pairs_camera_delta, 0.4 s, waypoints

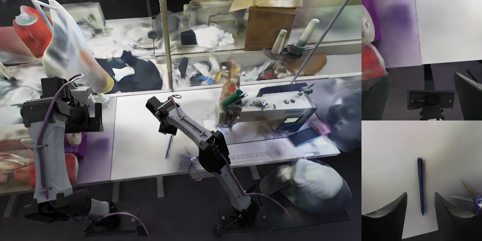R -56 63 940, 10 23 97, 97 19 -15, 38. L -343 32 698, 0 9 100, 100 -4 1, 87. Camera 901, -1 -56 -83

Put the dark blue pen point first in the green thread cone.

R: position x=+2 y=+35 z=+67 rotation rx=-2.3 ry=-1.4 rz=-2.1 grip=+1 | L: position x=+0 y=+0 z=+0
